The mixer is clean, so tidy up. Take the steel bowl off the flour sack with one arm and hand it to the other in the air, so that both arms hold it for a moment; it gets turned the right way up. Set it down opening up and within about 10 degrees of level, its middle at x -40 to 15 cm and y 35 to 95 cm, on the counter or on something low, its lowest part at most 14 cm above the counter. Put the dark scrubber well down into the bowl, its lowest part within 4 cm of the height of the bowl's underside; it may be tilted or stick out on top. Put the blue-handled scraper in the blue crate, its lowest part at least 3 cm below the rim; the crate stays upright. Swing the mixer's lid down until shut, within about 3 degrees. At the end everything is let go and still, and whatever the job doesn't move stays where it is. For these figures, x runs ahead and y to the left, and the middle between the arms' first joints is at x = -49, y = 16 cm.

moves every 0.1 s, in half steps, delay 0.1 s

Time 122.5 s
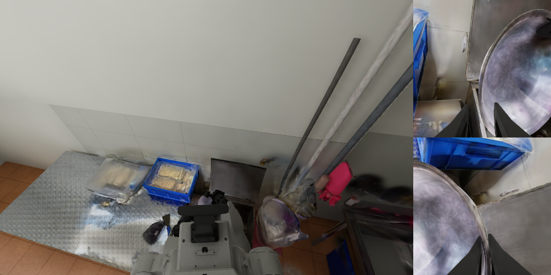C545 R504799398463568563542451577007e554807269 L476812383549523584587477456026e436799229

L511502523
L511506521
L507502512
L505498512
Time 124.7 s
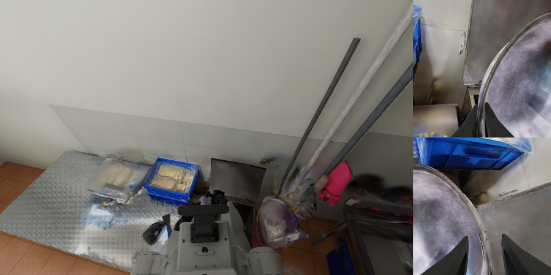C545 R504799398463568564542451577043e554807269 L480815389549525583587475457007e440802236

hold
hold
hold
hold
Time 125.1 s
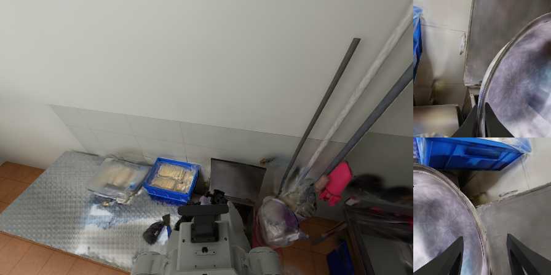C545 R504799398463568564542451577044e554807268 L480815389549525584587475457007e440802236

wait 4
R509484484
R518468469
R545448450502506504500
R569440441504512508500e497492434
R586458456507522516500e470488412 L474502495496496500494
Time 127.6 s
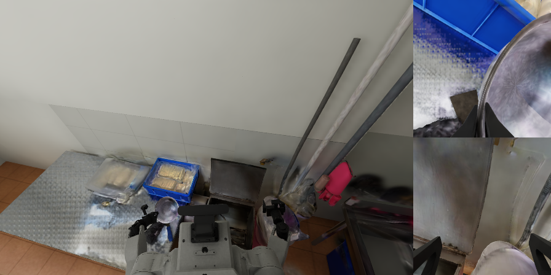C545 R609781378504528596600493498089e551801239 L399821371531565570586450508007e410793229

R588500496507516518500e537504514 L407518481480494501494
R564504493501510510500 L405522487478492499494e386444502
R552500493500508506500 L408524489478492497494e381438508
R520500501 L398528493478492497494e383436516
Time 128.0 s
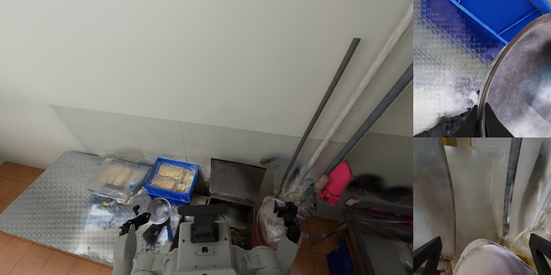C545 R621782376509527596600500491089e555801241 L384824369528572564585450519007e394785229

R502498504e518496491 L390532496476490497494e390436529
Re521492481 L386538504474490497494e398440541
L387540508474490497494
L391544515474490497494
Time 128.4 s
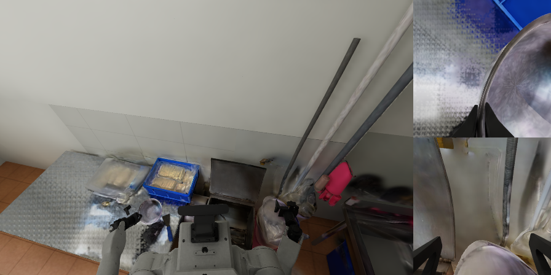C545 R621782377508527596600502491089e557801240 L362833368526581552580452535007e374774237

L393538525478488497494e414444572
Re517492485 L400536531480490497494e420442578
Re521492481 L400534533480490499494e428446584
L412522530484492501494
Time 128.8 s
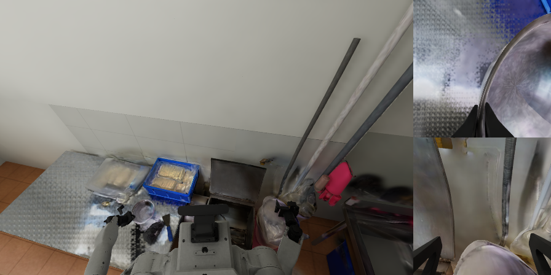C545 R621782377508527596600502491089e559801239 L347844372526588541577456547007e363767248

L435504527492494502494
L467492518e475474529
L494494510e481476513
hold
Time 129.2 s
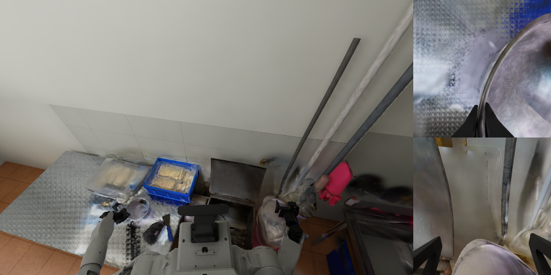C545 R621782377508527596600502491089e560800238 L341844375525588540576457549007e358763255

L490496499
L494498500
L494498500
L496498500
L498496500
hold
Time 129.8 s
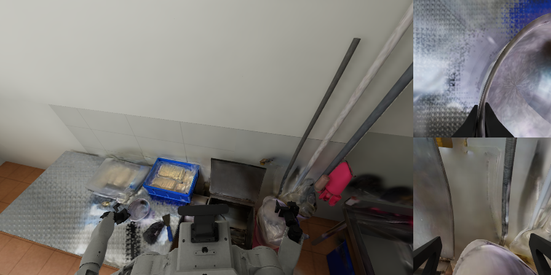C545 R621782377508527596600502491089e560800238 L341844375525589539576457549007e357762255

hold
hold
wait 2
L502508500
L502514500
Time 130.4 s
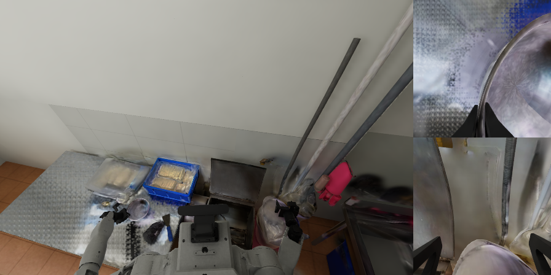C545 R621782377508527596600502491089e560800238 L341843375525588540576457549007e356760255

L500510500e475466511
L500512500e469456512
L492506502
L486496507
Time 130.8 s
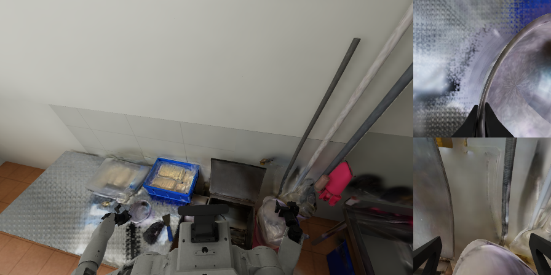C545 R621782377508527596600502491089e560800238 L341847374525589538576457549007e353756256

L494502508e479468515
L500512502e475462519
L494504502
L500500500500500500494
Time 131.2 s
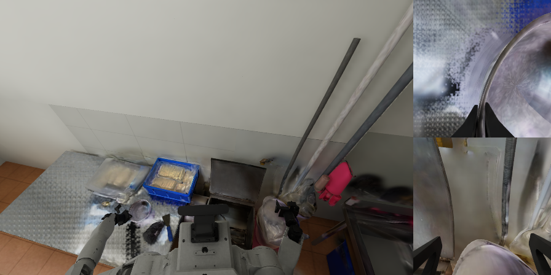C545 R621782377508527596600502491089e560800238 L341848374526588539575456549007e351752258

L500500500500500500494
hold
hold
L500502500500500500530
L500502500500500500530
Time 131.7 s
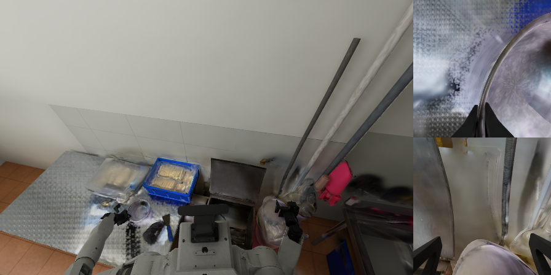C545 R621782377508527596600502491089e560800238 L341848375526588539575456549021e350752259

L500502500500500500525
L500502498500500502506
hold
hold
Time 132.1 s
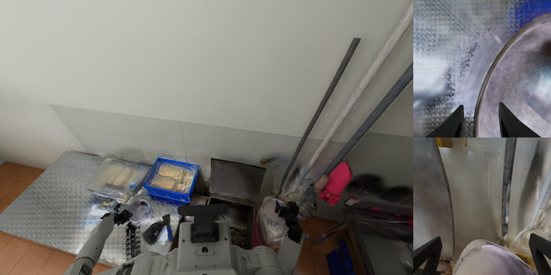C545 R621782377508527596600502491089e560800238 L341847375526588540575456549035e350751258

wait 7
L496484492
L491468486
L489460475e462418494
L483458471e456398502
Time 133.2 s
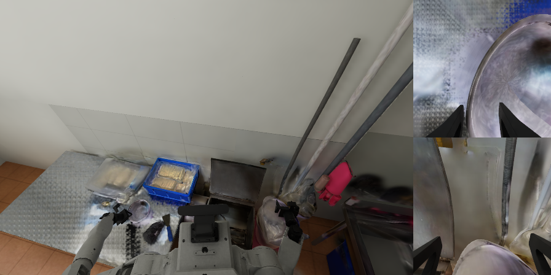C545 R621782377508527596600502491089e560800238 L340842374526587542574454549035e348746257

L491458472498508504540e458396508
L502466470498512504540e466404508
L527480471498524508540e473418513
L550492470499536512523e479432515
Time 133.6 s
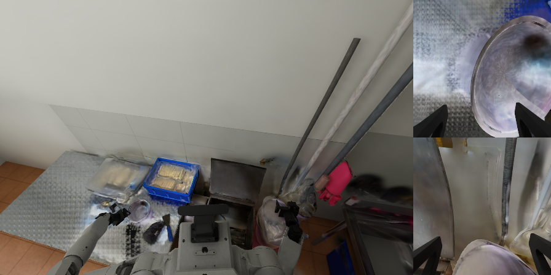C545 R621782377508527596600502491089e560800238 L341835370526588540581458541083e342730258

L568500471499544516512
L571506474499544516500
L571506478501544514500
L569502483503544514500e496486510
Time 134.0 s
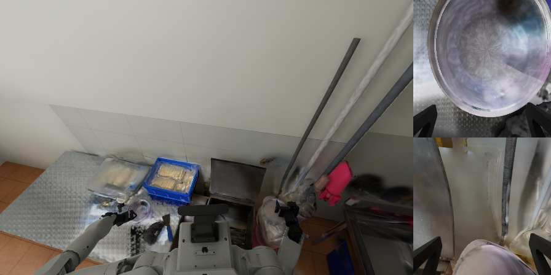C545 R621782377508527596600502491089e560800238 L353835367527590534593466516089e340723261

L569502481501544514500e497490510
L571500486503542512500
L571502484503542512500
L569494491503544514500
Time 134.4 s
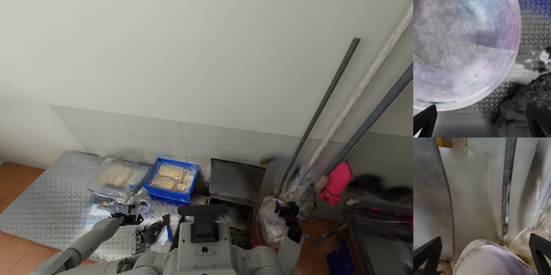C545 R621782377508527596600502491089e560800238 L367838361527593526596476487089e339720263

L566486503505544514500
L568484505507544514500
L576488502507546514500
L581496492505544512500
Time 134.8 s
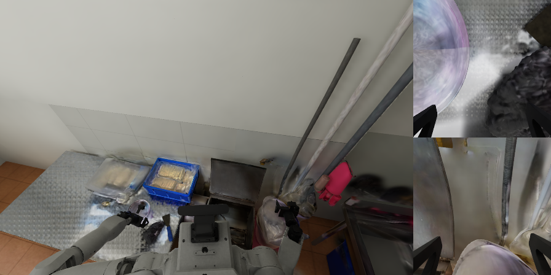C545 R621782377508527596600502491089e560800238 L378836361523595521589488457089e339722264

L576496494505540510500
L572492498505540510500
L564492501505536510500
L556492503505532510500
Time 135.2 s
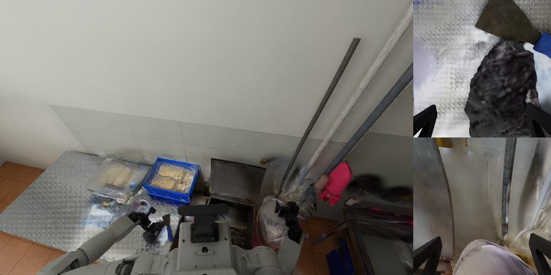C545 R621782377508527596600502491089e560800238 L393836358519597517572498431089e341729264

L542494502504522506500
L530496502502514504500
L514498503500506502500
L504498502e498496508
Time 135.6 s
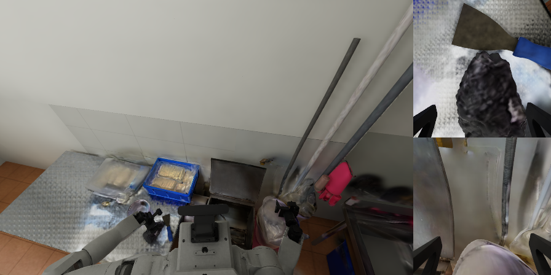C545 R621782377508527596600502491089e560800238 L398835358518597516565501424089e342732264

Le498492506
hold
L496498504
L496500502
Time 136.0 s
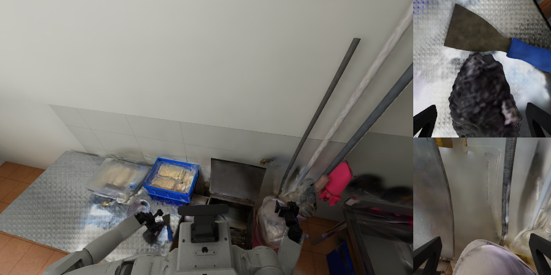C545 R621782377508527596600502491089e560800238 L399836357519597515565499424089e342733265

hold
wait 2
L514522507500504500500
L525544515500508500500
L531552518500506496500
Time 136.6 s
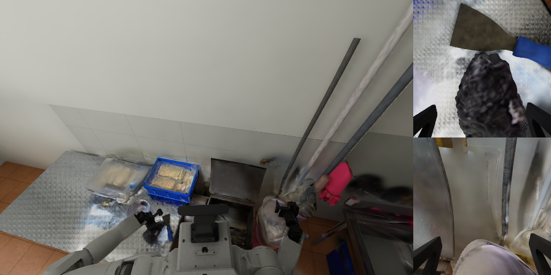C545 R621782377508527596600502491089e560800238 L399841359517597515562501422089e344738265

L534550510500504494500
L518528509
L506524508
L504524504
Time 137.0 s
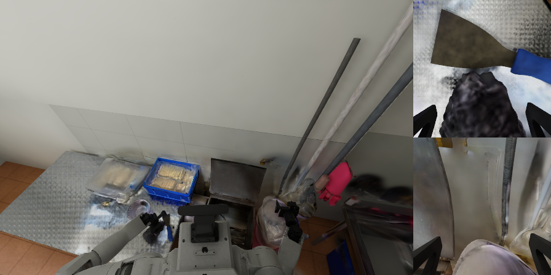C545 R621782377508527596600502491089e560800238 L402847360518597515561501421089e347746265

L502528502
L508520494e504506506
L508518494e502504506
L504512502
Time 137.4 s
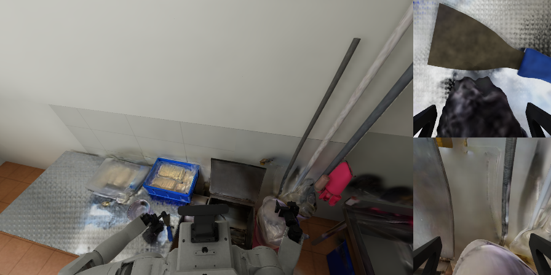C545 R621782377508527596600502491089e560800238 L404851358520597514561499421089e348748266

L500514506
L500516504
L504518500
L506516498
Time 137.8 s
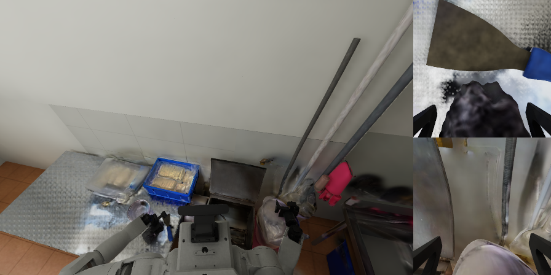C545 R621782377508527596600502491089e560800238 L402853360519597515561500421089e348749266

L506510498
L506504498
L504502500
L504502500
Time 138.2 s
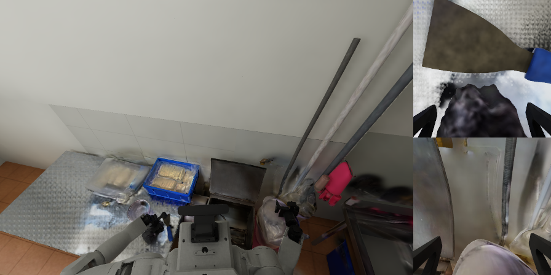C545 R621782377508527596600502491089e560800238 L403854360519597515562500421089e349750266

L504502498
L504502498
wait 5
L500500500500500500495
L500500500500500500495
L500500500500500500490
L500500500500500500490
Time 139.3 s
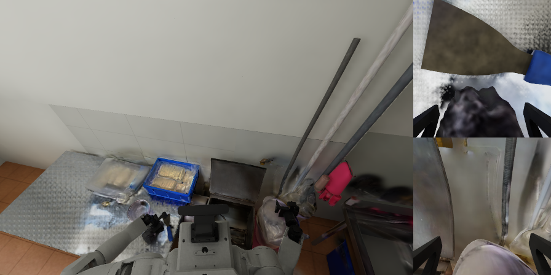C545 R621782377508527596600502491089e560800238 L403854360519597515562500421079e349750266

L500500500500500500490
L500500500500500500490
L500500500500500500490
L500500500500500500490
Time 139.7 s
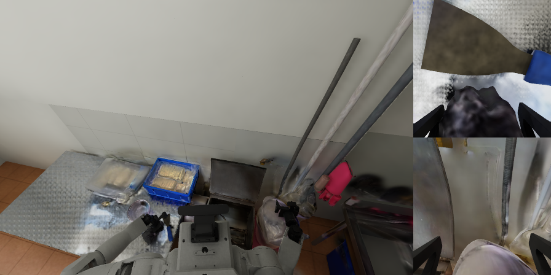C545 R621782377508527596600502491089e560800238 L403854360519597515561500421073e349750266

L500500500500500500495
L500500500500500500495
L500500500500500500495
L500500500500500500505
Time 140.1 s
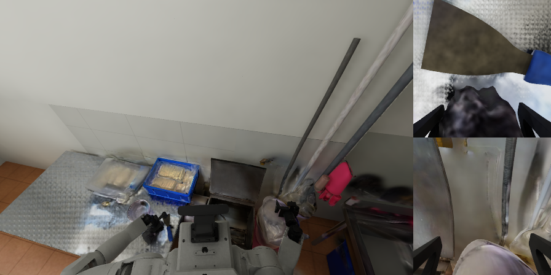C545 R621782377508527596600502491089e560800238 L404853359520597515561499421073e348748266

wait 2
L500484500
L500468500
L498442500
L492420506
L475416517504500500500
L467420526506500498500
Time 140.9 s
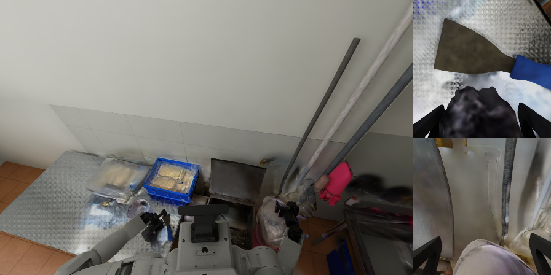C545 R621782377508527596600502491089e560800238 L404841361521596516562499421073e345742267

L445442549510500497500
L428458570514500493500
L414474586518498491500
L411480592518498491500
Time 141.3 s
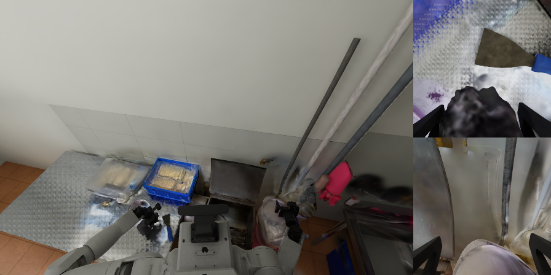C545 R621782377508527596600502491089e560800238 L390832374528593525561503421073e343735269

L415482592518498491500
L415482596520498491500
L434484587519498489500
L442486575514498491500
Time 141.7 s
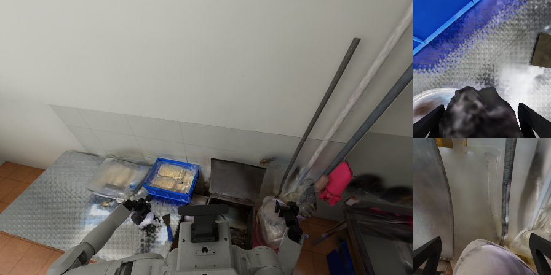C545 R621782377508527596600502491089e560800238 L376830389532588535562509422073e344738271

L459488556510498493500
L472488543510500495500
L485492521
L496494508
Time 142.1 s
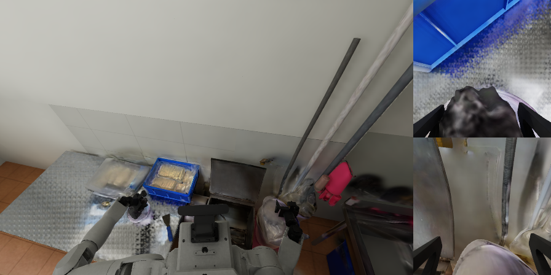C545 R621782377508527596600502491089e560800238 L369829396535584541563511423073e346743274

L500494504
L500494504
L500494504
L500494504
L500494504
L500496502
hold
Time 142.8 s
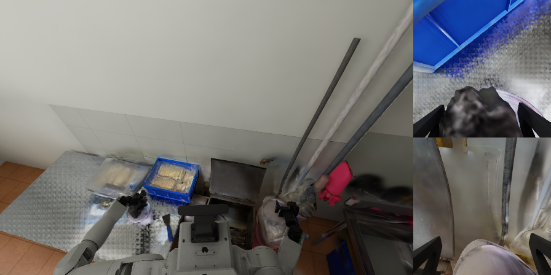C545 R621782377508527596600502491089e560800238 L369829397535584541563511423073e346744274

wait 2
L502508500
L502518500
L502536502
L504548502
L504550498
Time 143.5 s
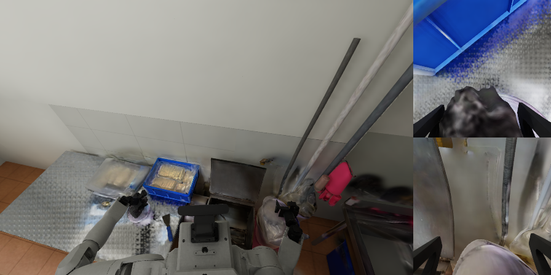C545 R621782377508527596600502491089e560800238 L369834398535584541562512423073e348747275

L506540498
L502528502
L500522502
L500514502
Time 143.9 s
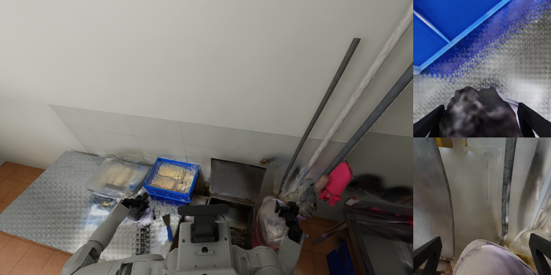C545 R621782377508527596600502491089e560800238 L370839397536584541562511423073e349751276

L500512500
L498508500500498500518
L498506500498498502518
L500506498498500502513
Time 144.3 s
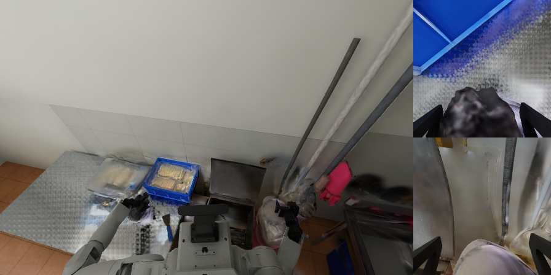C545 R621782377508527596600502491089e560800238 L370840398536584541563511423088e350752276

L500504498
L500506498
L500506496
L500506496
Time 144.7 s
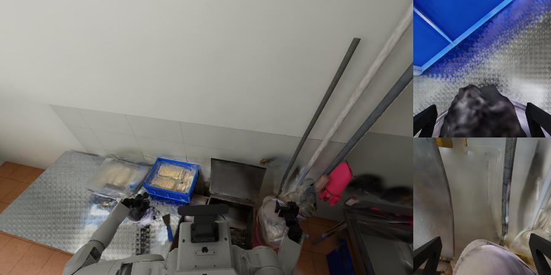C545 R621782377508527596600502491089e560800238 L370840398535584541563511423089e350752276

hold
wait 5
L502474502
L506446504
L516430497502494498467
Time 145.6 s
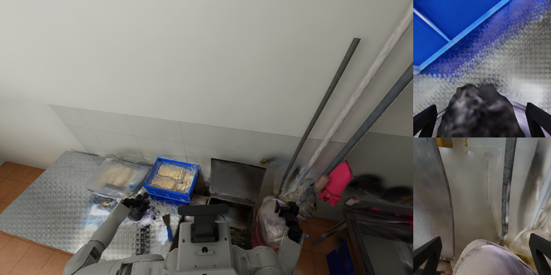C545 R621782377508527596600502491089e560800238 L373836398536584541563510423083e348748275

L516420491502486500467
L522458469500480500479
L534494454498478498500
L539518442496476498500
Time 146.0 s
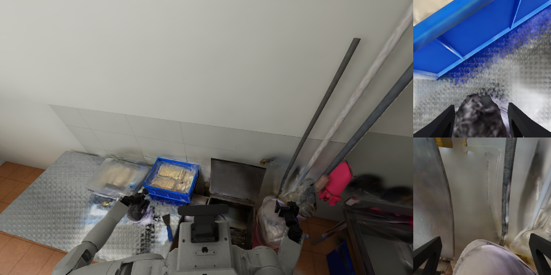C545 R621782377508527596600502491089e560800238 L375825397530582548573513433055e345742271

L545522438496476496500
L545514442498476496500
L541508450500474498500e502498460
L541508450500474498500e506508456
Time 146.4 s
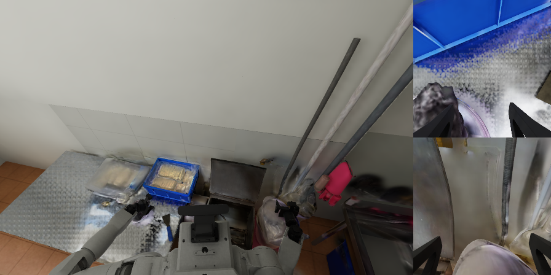C545 R621782377508527596600502491089e560800238 L384828388523582553584511447055e345740264

L534512460498482496500
L543518450496480494500
L549514444498470494500
L559512437500464494500
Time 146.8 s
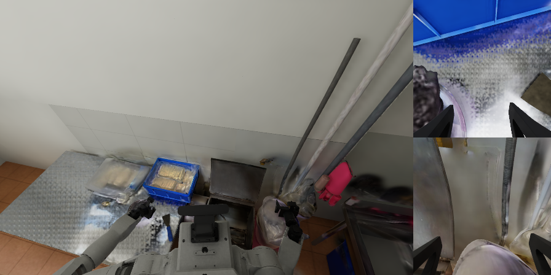C545 R621782377508527596600502491089e560800238 L390828380512581558593511466055e348744254

L572516428498464492500
L572520426499462490500
L570516431501464490500e572582416
L563510439500464492500e580582418
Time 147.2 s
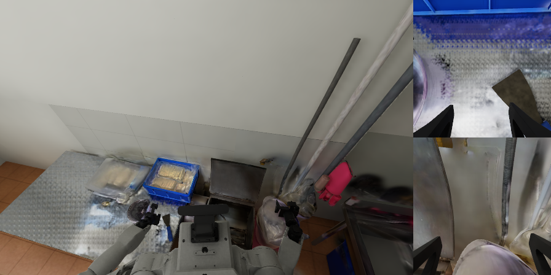C545 R621782377508527596600502491089e560800238 L401832368503581559599507486055e356754243

L559506441502462494500e586578422
L563506439502460492500e594576423
L565508435503460490500e606574419
L567510435501460490500e620572418
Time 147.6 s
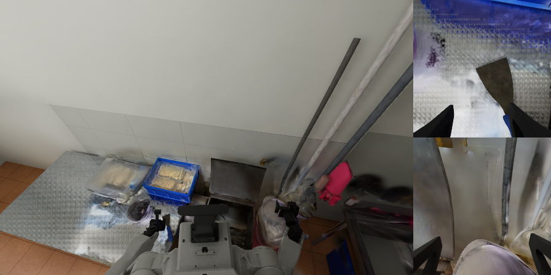C545 R621782377508527596600502491089e560800238 L411833358489580560599505511055e372768229

L565510435500458492500e634570419
L565508435502458492500e650566415
L557506445502464492500e644556425
L548506452502468494500e638546433
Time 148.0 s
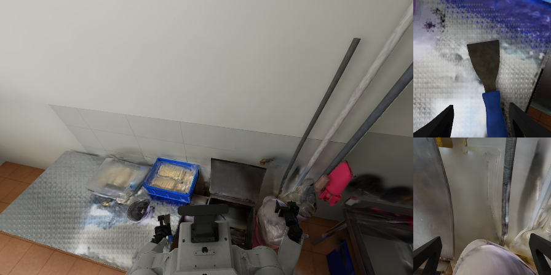C545 R621782377508527596600502491089e560800238 L418834350481579558596502529055e390777219

L534504468500478496500e600530453
L521502481500486496500e561516473
L508498492
hold
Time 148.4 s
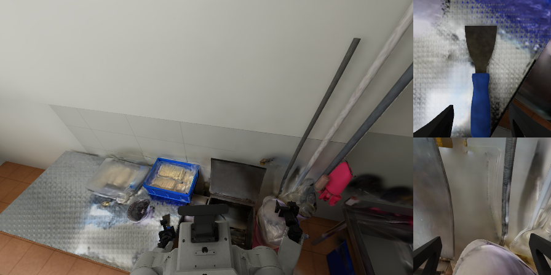C545 R621782377508527596600502491089e560800238 L424835347478580556593499537055e401781214

L494496500
L494498500
L496498500
L496498500
hold
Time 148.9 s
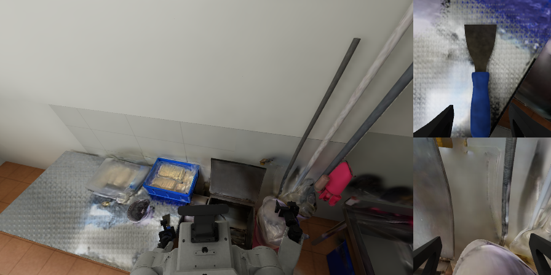C545 R621782377508527596600502491089e560800238 L423835347478580556593500537055e401781214

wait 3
L498528508
L493552514500502500500
L491552514e534520504
L495542512e546522498
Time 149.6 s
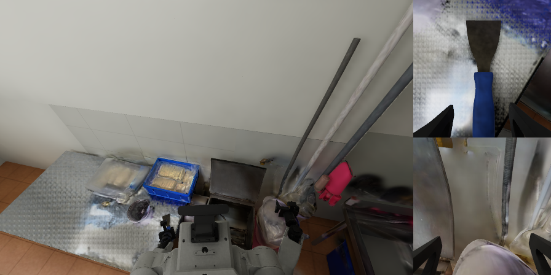C545 R621782377508527596600502491089e560800238 L421842347478580556594502535055e402781214

L502536508
L510536504
L504528504
L502518506e532512498
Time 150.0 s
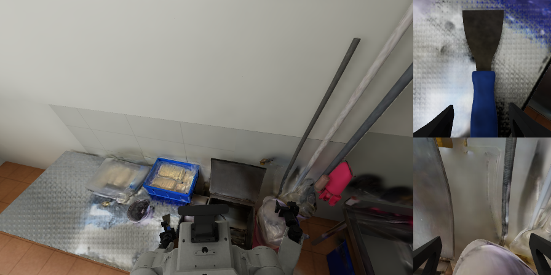C545 R621782377508527596600502491089e560800238 L421848348478580555593501536055e407784214

L502516506e538512494
L504518500
L508520498
L506518500
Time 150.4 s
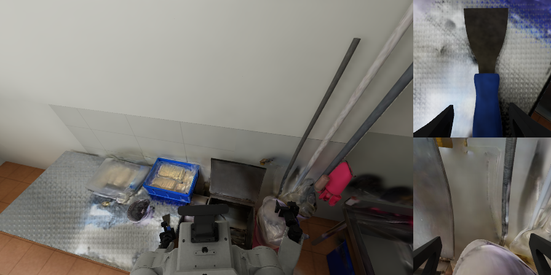C545 R621782377508527596600502491089e560800238 L420851348477580556593501537055e411785214

L504518502
L504512504e522508499
L506506504500502500460e522506497
L508504502500502498460
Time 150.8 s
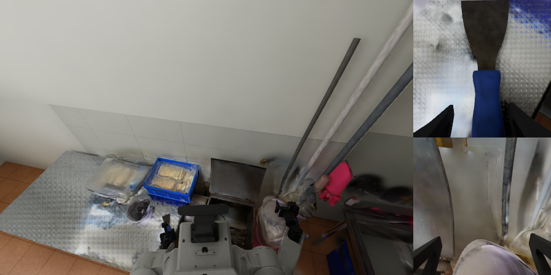C545 R621782377508527596600502491089e560800238 L421853349477579556593501536036e412786214

L506504500500502498460
L502502500500500498472
L504502500500500498472
L502502500500500500472
